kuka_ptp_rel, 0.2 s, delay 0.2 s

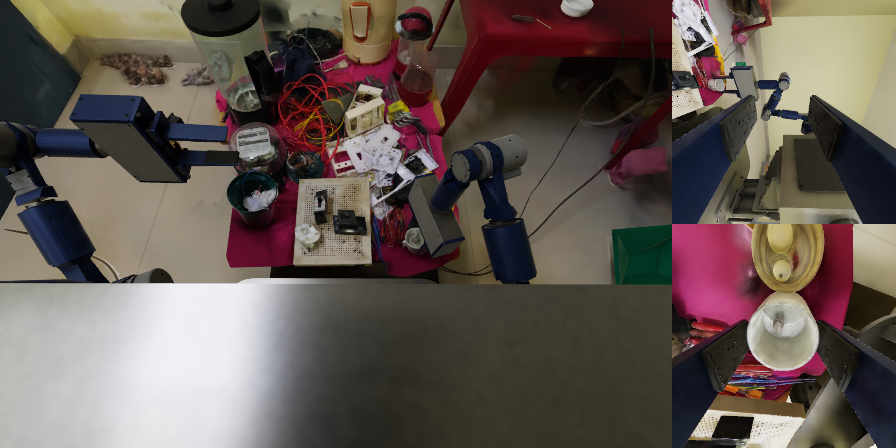R joints -81 92 72 -108 0 118 94, 385 -201 47, 0 -1 -100, -97 -25 0, 60. L joints -105 -95 71 -113 -92 111 -37, 416 177 358, -1 -100 -3, -1 -3 100, 50. Torso joints 112. Base. Head 0 66. Camera 120 0 723, 41 1 -91, 0 -100 0

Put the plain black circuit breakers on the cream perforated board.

R: PTP_REL {A1 0.07, A2 0.03, A3 0.00, A4 0.13, A5 0.01, A6 -0.10, A7 -0.06}
R: GRIP(51.6)
